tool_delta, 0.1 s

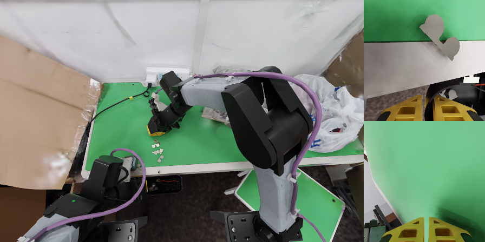R -93 540 233, -66 68 -32, 64 73 23, 0. L -116 580 59, 41 87 27, 90 -44 5, 5. Camera 561, 2 89 46, 100 -3 0

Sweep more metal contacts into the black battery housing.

R501505505499506499500 L500500503501501497495
